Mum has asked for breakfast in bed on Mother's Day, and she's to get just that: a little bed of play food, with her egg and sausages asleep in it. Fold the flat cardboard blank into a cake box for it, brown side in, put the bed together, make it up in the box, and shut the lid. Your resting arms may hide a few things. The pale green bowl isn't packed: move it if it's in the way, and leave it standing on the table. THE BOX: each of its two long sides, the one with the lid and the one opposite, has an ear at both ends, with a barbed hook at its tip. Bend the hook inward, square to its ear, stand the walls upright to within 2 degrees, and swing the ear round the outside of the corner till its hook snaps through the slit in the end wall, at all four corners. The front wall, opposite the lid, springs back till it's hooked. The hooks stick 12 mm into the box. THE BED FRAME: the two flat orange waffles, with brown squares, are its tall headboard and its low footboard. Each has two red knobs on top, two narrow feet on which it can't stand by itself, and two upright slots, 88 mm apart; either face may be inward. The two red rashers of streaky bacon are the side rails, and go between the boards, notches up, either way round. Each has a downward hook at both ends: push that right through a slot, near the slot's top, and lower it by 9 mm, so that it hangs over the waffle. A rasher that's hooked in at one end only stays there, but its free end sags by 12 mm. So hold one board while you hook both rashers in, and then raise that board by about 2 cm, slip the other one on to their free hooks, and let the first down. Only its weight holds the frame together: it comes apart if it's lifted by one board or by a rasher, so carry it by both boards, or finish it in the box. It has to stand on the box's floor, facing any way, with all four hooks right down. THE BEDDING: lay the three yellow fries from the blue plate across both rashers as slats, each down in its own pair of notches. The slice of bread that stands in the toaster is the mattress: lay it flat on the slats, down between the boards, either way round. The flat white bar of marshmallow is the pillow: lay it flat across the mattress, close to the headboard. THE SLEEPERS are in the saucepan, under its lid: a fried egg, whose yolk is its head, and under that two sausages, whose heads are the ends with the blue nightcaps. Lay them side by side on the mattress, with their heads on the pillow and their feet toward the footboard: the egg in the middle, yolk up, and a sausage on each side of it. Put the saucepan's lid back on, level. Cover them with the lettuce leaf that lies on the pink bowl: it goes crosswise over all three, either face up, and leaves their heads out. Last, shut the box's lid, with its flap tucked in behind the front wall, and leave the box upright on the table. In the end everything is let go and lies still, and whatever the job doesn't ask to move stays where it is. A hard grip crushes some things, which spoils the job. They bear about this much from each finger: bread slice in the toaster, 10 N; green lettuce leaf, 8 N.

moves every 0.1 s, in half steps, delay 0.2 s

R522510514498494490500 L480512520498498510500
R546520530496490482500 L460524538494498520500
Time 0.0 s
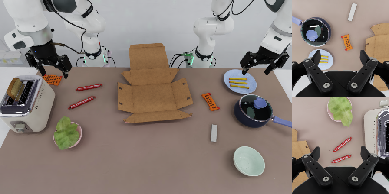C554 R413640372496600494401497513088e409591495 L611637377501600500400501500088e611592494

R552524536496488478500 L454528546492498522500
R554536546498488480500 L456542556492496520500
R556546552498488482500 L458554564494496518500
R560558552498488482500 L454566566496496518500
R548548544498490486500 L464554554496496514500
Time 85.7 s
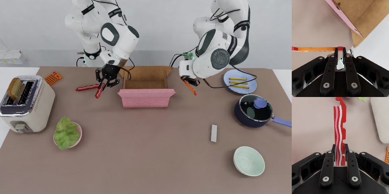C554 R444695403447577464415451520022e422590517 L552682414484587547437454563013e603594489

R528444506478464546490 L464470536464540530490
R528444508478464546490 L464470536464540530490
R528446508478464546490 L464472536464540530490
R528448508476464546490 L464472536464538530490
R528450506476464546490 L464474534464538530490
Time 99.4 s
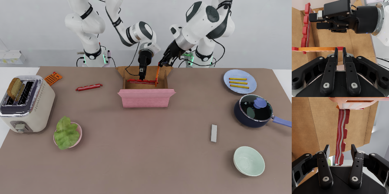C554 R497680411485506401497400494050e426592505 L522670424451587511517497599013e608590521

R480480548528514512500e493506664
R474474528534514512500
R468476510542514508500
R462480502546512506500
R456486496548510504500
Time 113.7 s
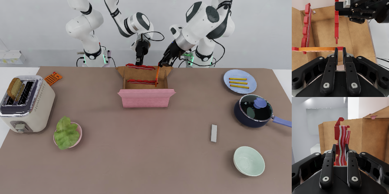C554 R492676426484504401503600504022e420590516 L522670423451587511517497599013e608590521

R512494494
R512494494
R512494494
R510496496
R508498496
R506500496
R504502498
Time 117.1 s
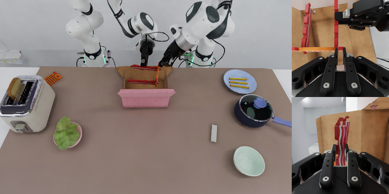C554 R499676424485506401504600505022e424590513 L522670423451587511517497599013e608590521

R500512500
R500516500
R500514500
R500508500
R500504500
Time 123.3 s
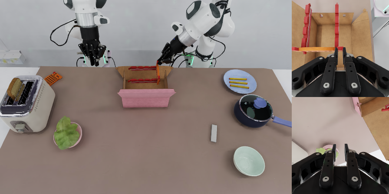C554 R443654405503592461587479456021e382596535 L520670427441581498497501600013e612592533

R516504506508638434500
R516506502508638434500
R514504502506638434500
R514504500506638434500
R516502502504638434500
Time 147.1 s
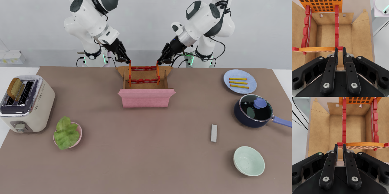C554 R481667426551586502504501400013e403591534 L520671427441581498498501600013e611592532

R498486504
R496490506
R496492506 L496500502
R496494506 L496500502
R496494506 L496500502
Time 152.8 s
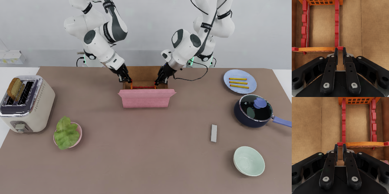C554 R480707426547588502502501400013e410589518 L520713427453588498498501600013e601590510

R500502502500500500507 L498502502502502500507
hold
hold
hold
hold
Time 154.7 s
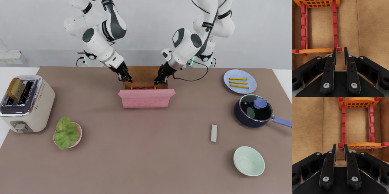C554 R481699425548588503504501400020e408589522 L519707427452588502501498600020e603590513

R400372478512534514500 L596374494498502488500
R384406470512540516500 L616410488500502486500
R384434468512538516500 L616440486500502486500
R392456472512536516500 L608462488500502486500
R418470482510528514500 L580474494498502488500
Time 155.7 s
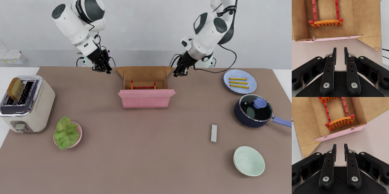C554 R453675414541591497472510404020e405591533 L548688423463593508506493600020e609591526

R410472484510528514528 L586478500496504490500
R400472480510530516528 L596480500496504490500
R416474484510526514515 L582480500494502492500
R414474484510526514500 L584482502494502492506
R410476482512528516500 L588484504496502490506
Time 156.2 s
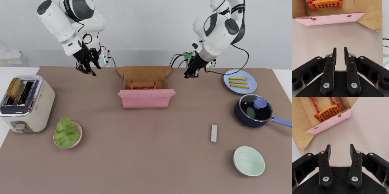C554 R439671410537593494458511410048e406591532 L562689421468594510508492599020e609591526

R400476478512530516500 L596486506496504488506
R414480480512526514500 L580484506496502492500
R412482478512526514500 L582484508494502492500
R406482476512528514500 L586486508494502490500
R398480474512530516500 L596488510494504490500
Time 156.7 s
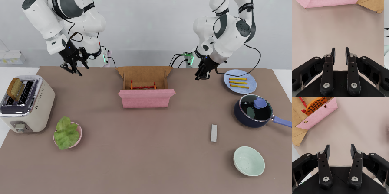C554 R425668406533594492445512417048e407591531 L576690420473596512509490599026e610591526

R414482480512526514500 L580488512494502492500
R412480482512528514500 L582490514494502492500
R408480482512530514500 L586492514494502490500
R396478480514532516500 L594496516494504490500
R412480484512526514500 L578494518494502492500
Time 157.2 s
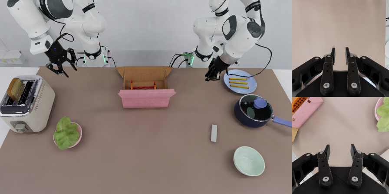C554 R410666402527596490433512427048e407590527 L591691419478597512511490599026e611591526

R410480484512528514500 L580498520494502492500
R406480484512530514500 L584502522494502490500
R396478482514532516500 L592504522494504490500
R412480486512526514500 L574502522494502492500
R410480486512528514500 L574504522494502492500
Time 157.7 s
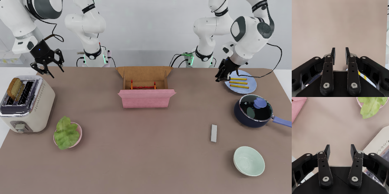C554 R397664398522597489423511437048e407589523 L605692420483598512512490599026e611591526

R404480486512530514500 L578508522492502492500
R394478486512534516500 L588512522492504490500
R410478488512528514500 L574510518492502492500
R408480488512530514500 L574514518490502492500
R404480488512532514500 L576518516488502490500
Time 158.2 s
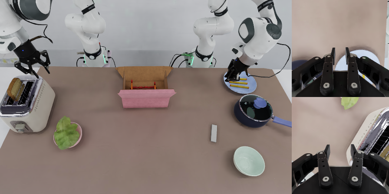C554 R382662395516598489414509450048e406589517 L619695422486598513513488598026e612591526

R394480486512536514500 L584524518488504490500
R410480490512530512500 L568518516488504492500
R406484490512530514500 L570524518488504492500
R402486488514534516500 L572530520486504490500
R400488488514536516500 L576536522486504490500
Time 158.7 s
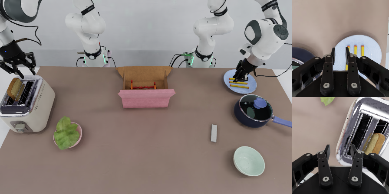C554 R367660392510599490407506465048e404589511 L633699425490599512514490598026e612591526

R416488492512530512500 L560530520488502492500
R428496494512528512500 L548532518488504492500
R440500498512526512500 L538530514486504492500
R448500500512524512500 L532530510486504492500
R454498500512522510500 L528528510486504492500
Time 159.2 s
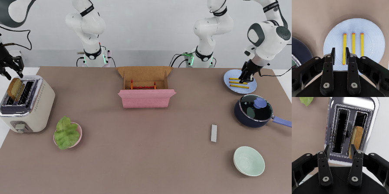C554 R354661389504600493402503481048e401590503 L645706428494600508516493598026e613591527

R456496502510520510500 L524524510488502492500
R458494504510518508500 L520518508490502494500
R462494506510516508500 L518514506490502494500
R464492506508514508500 L518512506490502494500
R464492506508514510500 L518514504490502494500
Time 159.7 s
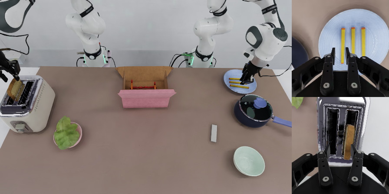C554 R350663388502600495401502489048e400590500 L648710430497600505517496598026e613591527

R464492506508514510500 L518514506490502494500
R468490506508514510500 L514510504490502496500
R472488506508512508500 L510506502492502496500
R476486506506510508500 L506502500492502496500
R478486508506508508500 L506500500492502496500
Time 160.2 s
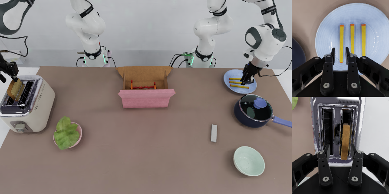C554 R348664387501600496400501492048e399591498 L650713430498600503517497598026e613591527

R478486508506508508500 L506500500492502496500
R478486508506508508500 L504500500492502496500
R482488506506506506500 L502498502494502498500
R490492504504504504500 L498496502
R496498500 L494492502
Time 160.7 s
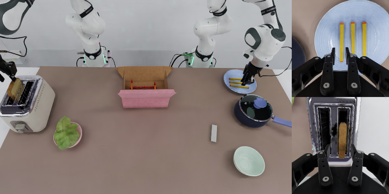C554 R345663388498600498400498495048e399591498 L652714430500600502518499598026e613591527

L492492500
L492492500
L494494502
L498496502
hold
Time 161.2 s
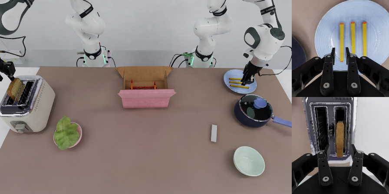C554 R345663388497600499400497496048e399591497 L651713430500600500519500598026e613591529

hold
hold
hold
L500530504502496500500
L500556506502494500500
L500568504502494500500
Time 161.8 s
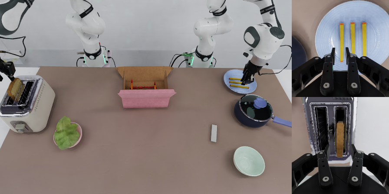C554 R345663388497600499400497496048e399591497 L651712430499600499519501598026e613591530

L502570500502494498500
L506550496504494498500
L506532492504494498500
L508518490
L508510488
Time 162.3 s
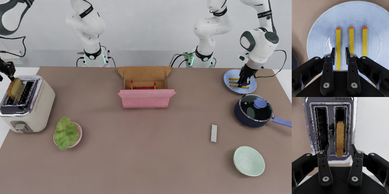C554 R345663388497600499400497496048e399591497 L650721433499600500518500598026e614591526

L508508488
L508508488
L508508490
L508506490
L506504492502500500474
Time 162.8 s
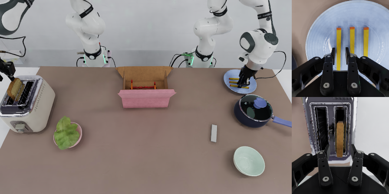C554 R345663388497600499400497496048e399591497 L650722432499600500516500599026e615591524

L504500494500500500474
L502498496500500500475
L500498500500500500491
L498498502500500500492
L498498502500500500492
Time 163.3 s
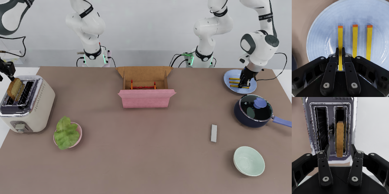C554 R345663388497600499400497496048e399591497 L651723431500600500516500599009e615590523

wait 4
L498468502
L498438502
L470410488504512502492
L442388474508522504492
L420400466508528504492
L408422462506528506492
L406446464506526508492
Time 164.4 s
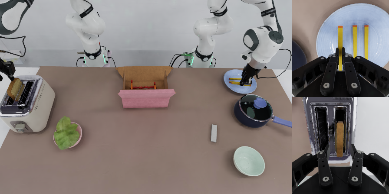C554 R345662388497600499400497496048e399591497 L648712428500600504521496598009e614591526

L424468476506520510492
L424476480504518510492
L420478478504520510492
L408478476504522510492
L420482480504520510492
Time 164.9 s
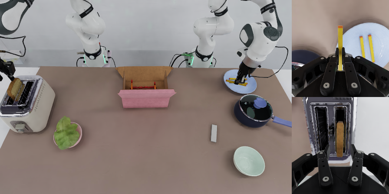C554 R345662388497600499400497496048e399591497 L633703421500600506536494593009e614591527

L418484480504522510492
L414486482504522510492
L406486480504524510492
L420490484504520510492
L416490486502522510492
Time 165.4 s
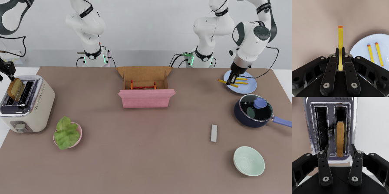C554 R345663388497600499400497496048e399591497 L618699417500600506546495588009e614591526

L412490488502522510492
L402490488502524510492
L418490490502522510492
L416492490502522510492
L412492490502522510492
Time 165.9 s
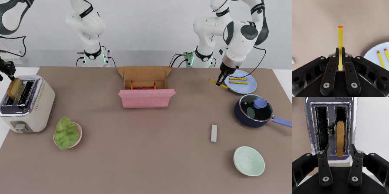C554 R345662389497600499400497496048e399591497 L602697415499600505557496582009e614590524

L402490490502524510492
L416492492502522510492
L414492492502522510492
L410494492500524510492
L402492490500524512492
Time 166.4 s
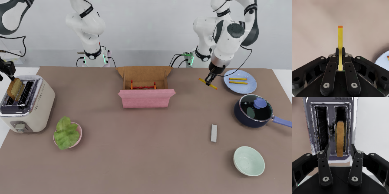C554 R345662389497600499400497496048e399591497 L588696413498600504566498575009e613590522

L416494492500520510492
L414494490500522510492
L408496488498522510492
L398494488498524512492
L414496490498522512492
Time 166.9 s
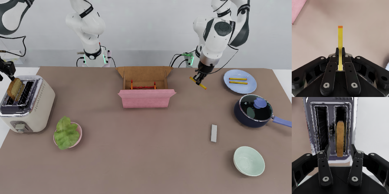C554 R345662389497600499400497496048e399591497 L573694413497600503574501567009e612590519

L412496492498522512492
L408496492498524512492
L398494492498524512492
L414496494500522510492
L410496494500522510492
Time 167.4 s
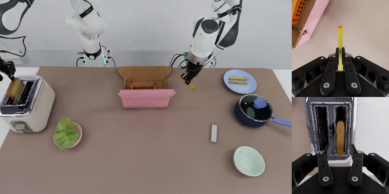C554 R345662389497600499400497496048e399591497 L559693412494600501581504558009e610590516

L406496492498524512492
L396494492498524512492
L414496494500520512492
L410498496500522512492
L406500496500524512492
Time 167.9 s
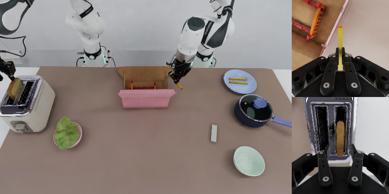C554 R345662389497600499400497496048e399591497 L543691412492600499587508548009e607590512

L398500496498526512492
L412500496500522512492
L410500498500522512492
L406500496500524512492
L396500498500526514492
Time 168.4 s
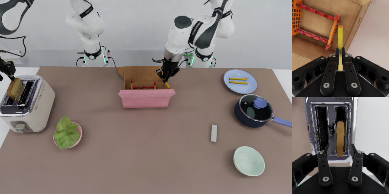C554 R345662389497600499400497496048e399591497 L528691412489599497592511537009e603590507

L410502498502522512492
L408502498502522512492
L406502496500524514492
L396500498498528516492
L412502498500524514492
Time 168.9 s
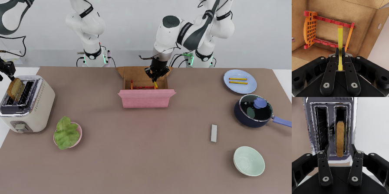C554 R345662388497600499400497496048e399591497 L512690413484599497596516524009e598592501

L414518500500526512492
L414532498500528512492
L420538498500528512492
L440560496502520510492
L462574494502512508492
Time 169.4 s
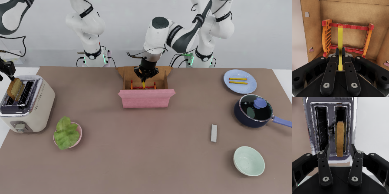C554 R345662388497600499400497496048e399591497 L499692413480598497597520511009e594593496

L478578494504508508492
L488560496502506506492
L494552500502506506492
L498542502502504506492
L500538504500504504492
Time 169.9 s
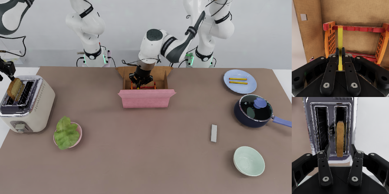C554 R345662388497600499400497496048e399591497 L493705412478598498597522506009e589597489

L500536504500504504492
L500532504500504504492
L500530504500504504492
L500526502500504504492
L500526502500506504492
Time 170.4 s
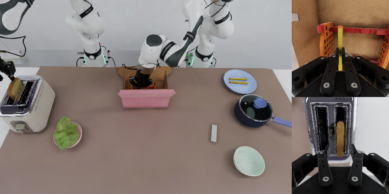C554 R345662388497600499400497496048e399591497 L492711413478597499597522506009e587598486

L502526502500506504492
L502522502500504504492
L502516502
L502510502
L502506502
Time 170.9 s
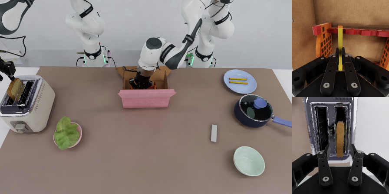C554 R345662388497600499400497496048e399591497 L492715413478597499597523506009e586599485

L502506502
L502506504
L502504504
hold
hold
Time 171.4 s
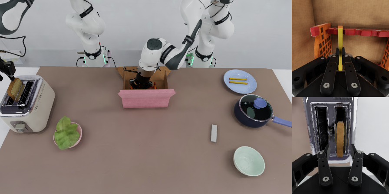C554 R345662388497600499400497496048e399591497 L492716413476597499597524504009e586599485

hold
hold
hold
hold
L500504498
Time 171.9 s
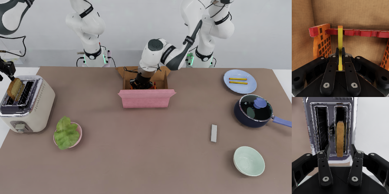C554 R345662388497600499400497496048e399591497 L493716413476597499597524504009e586599485

L502510496
L502510496
L500510496
L498508498
L498508498
L498508498
L498508498
L498506498
L498506498
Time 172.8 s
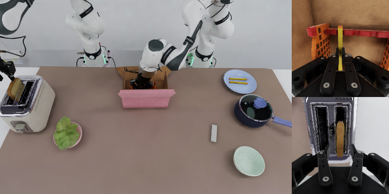C554 R345662388497600499400497496048e399591497 L493717413476597499597524504009e586599484

L498504498500502500514
L498500498500502500510
L498498498500500500510
L498498498
L498498498
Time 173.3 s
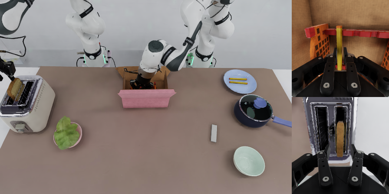C554 R345662388497600499400497496048e399591497 L493718413476597499597524504018e586599484

L498498498
L498498498
L498498498
L498498498
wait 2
L498468500
L500438500
L502392502
L508356508
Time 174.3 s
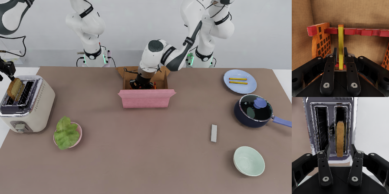C554 R345662388497600499400497496048e399591497 L492715411475597499597525503018e587599485

L546354512506488496500
L582368514510474494500
L608416516512470492500
L618456514512468492500
L620486516512470492500
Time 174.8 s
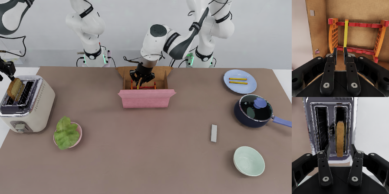C554 R345662388497600499400497496048e399591497 L497692410476597500596524511018e592595492

L598502520510476494500
L598506524510478494500
L600504526510476494500
L610502526512474492500
L596498526510478494500
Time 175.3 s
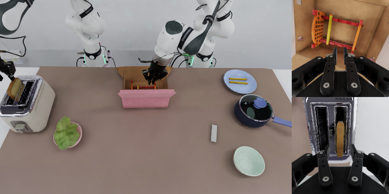C554 R345662388497600499400497496048e399591497 L513691409479598502594520526018e598592498

L598496526510478494500
L600498528510478496500
L610500530510476496500
L594500528508480496500
L594500530508478496508
